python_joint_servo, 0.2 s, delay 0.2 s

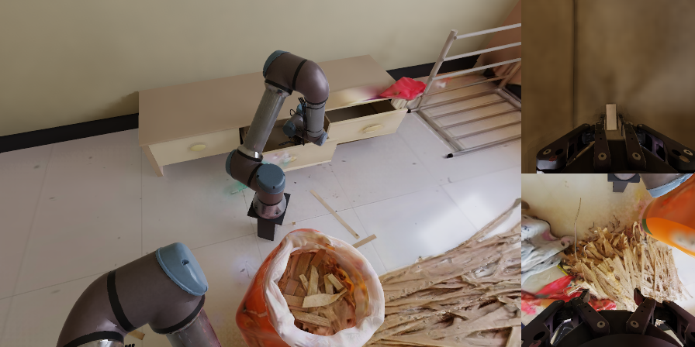R joints 45 -126 110 -95 -69 -42, 381 -444 731, 49 1 -87, -3 100 -1, 88. L joints 162 -48 121 -162 -90 40, 28 908 155, 0 0 -100, -54 84 0, 29. Camera 139 -183 1349, -18 56 -81, 95 30 0
right.servo_j([0.794, -2.206, 1.925, -1.665, -1.213, -0.732])
right.gripper.move(0.088)
left.servo_j([2.821, -0.842, 2.107, -2.831, -1.564, 0.693])
left.gripper.move(0.029)

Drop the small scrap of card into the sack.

left.servo_j([2.821, -0.826, 2.105, -2.845, -1.564, 0.692])
